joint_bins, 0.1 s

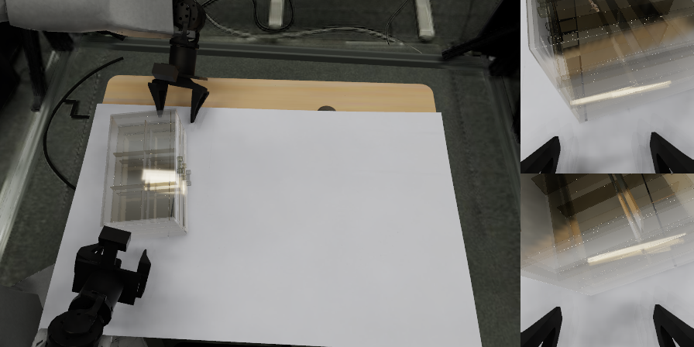R joints -6 -50 56 119 -52 -32 -7, 349 -18 44, 33 65 -68, 72 -64 -26, 73. L joints 49 34 -70 -47 28 -38 99, 562 213 29, -55 -59 -59, -74 67 1, 71. Camera 508 -273 726, 19 35 -92, 86 -50 -2

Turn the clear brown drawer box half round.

129 130 128 128 128 129 127 204 128 128 127 127 129 128 127 202
